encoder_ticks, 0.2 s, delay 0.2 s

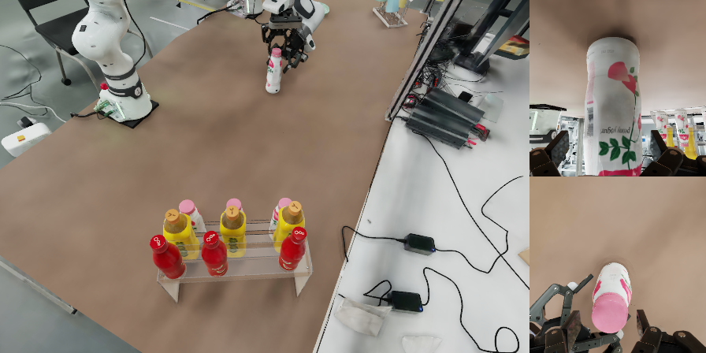R joints 21 17 25 -108 -7 124 101, 441 -93 207, -1 0 -100, -79 -62 0, 64. L joints -27 43 -18 -100 -89 137 -41, 440 -88 111, -17 -89 -43, 98 -19 1, 88. Camera 855 -1139 868, -21 54 -82, 89 44 6
2283,2242,2331,818,1971,3461,3193,64,1737,2537,1838,905,1035,3606,1582,88

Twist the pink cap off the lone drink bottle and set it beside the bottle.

2280,2243,2329,807,1968,3472,3194,64,1727,2555,1836,929,1033,3614,1575,88
